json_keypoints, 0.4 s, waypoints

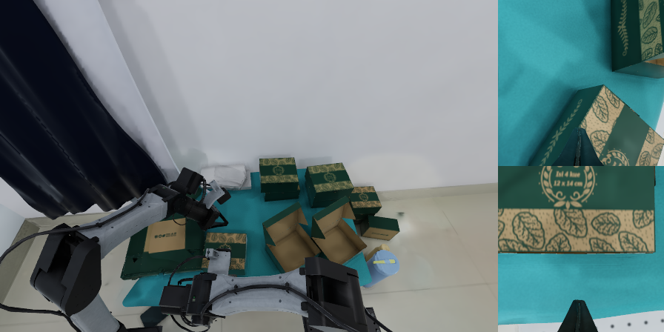R 126 19 91, 45 -6 -89, -10 -99 2, 0. L 299 12 110, -5 -68 -73, -77 -44 46, 0. Camera -46 -63 833, 62 -2 -78, -7 -100 -3
{"right": {"points": [72.3, 26.8, 197.7, 127.2, 29.3, 90.5, 125.2, 9.4, 90.9]}, "left": {"points": [305.3, 93.0, 198.7, 291.4, 7.4, 115.1, 306.8, 16.2, 105.9]}}

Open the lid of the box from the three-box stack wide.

{"right": {"points": [74.3, 35.7, 182.2, 133.9, 36.9, 77.6, 131.8, 17.1, 78.0]}, "left": {"points": [308.5, 93.3, 183.4, 289.6, 7.5, 101.0, 304.8, 16.0, 91.1]}}
